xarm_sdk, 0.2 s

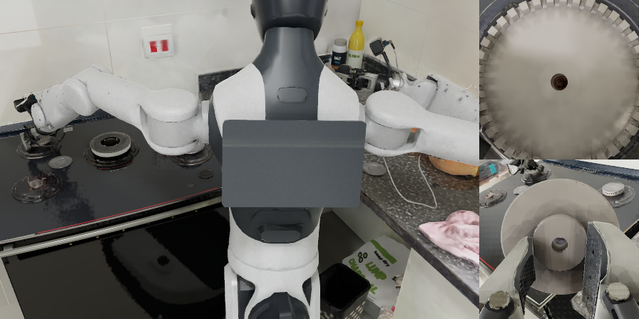R 312 -199 314, 42 91 7, 90 -40 -19, 28. L 514 764 11, 54 48 -69, 64 -77 -3, 93. Camera -937 144 856, 83 -4 -55, -5 -100 0
right.set_servo_cartesian([312.1, -199.0, 314.3, -69.9, -78.3, -44.4])
right.set_gripper_position(199)
left.set_servo_cartesian([514.2, 764.3, 11.4, -177.6, -46.2, 38.1])
left.set_gripper_position(659)

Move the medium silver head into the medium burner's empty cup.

right.set_servo_cartesian([312.1, -199.1, 314.4, -70.0, -78.3, -44.3])
right.set_gripper_position(0)
left.set_servo_cartesian([514.1, 764.4, 7.5, -177.5, -46.2, 38.0])
left.set_gripper_position(373)
